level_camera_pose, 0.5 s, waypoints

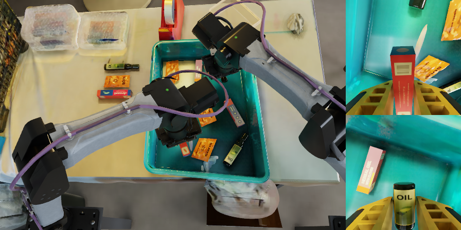R 44 783 431, -8 95 31, 96 -1 28, 24. L -69 759 220, 1 100 -1, 95 0 32, 19. Camera 846, -11 93 35, 99 12 0
R511696358492595531596499528024 L483690305501600499595500532019

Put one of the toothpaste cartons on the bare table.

R518677352486595528589499546021 L471679303500600499588501547016
